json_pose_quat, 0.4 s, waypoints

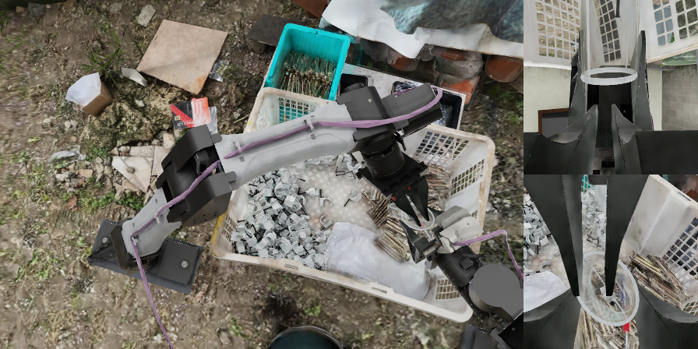R 196 -114 405, 65 71 -27, 74 -68 1, 46. L 191 -109 458, -44 -52 -73, 77 -64 -1, 13. Camera 58 16 1224, 17 18 -97, 27 -95 -13
{"right": {"position": [0.196, -0.114, 0.405], "rotation": [0.241, -0.728, -0.321, -0.556], "gripper": 0.046}, "left": {"position": [0.191, -0.109, 0.458], "rotation": [0.152, 0.842, 0.396, -0.334], "gripper": 0.013}}

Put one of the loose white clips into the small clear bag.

{"right": {"position": [0.196, -0.113, 0.405], "rotation": [0.240, -0.728, -0.321, -0.556], "gripper": 0.045}, "left": {"position": [0.210, -0.070, 0.511], "rotation": [0.182, 0.869, 0.364, -0.283], "gripper": 0.012}}
